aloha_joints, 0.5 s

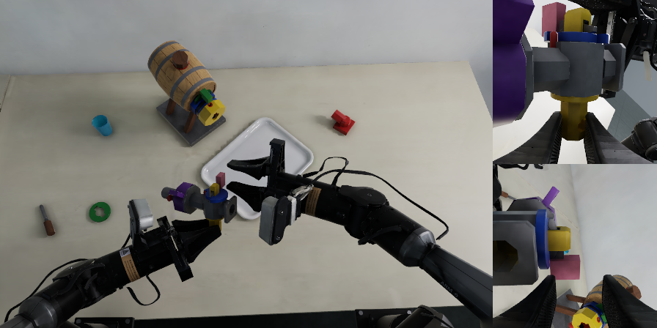R joints 34 79 -42 -66 -35 0, 256 10 290, 39 89 -22, 61 -7 79, 38. L joints -26 67 -11 50 -55 -67, 180 57 237, 41 -90 -11, -71 -40 59, 20. Camera 2 -4 857, 44 -1 -90, -3 -100 0
[-0.453, 1.171, -0.193, 0.868, -0.954, -1.166, 0.20, 0.594, 1.377, -0.739, -1.149, -0.607, -0.001, 0.38]

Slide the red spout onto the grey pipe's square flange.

[-0.457, 1.162, -0.209, 0.895, -0.975, -1.160, 0.08, 0.546, 1.336, -0.714, -1.234, -0.651, 0.058, 0.41]
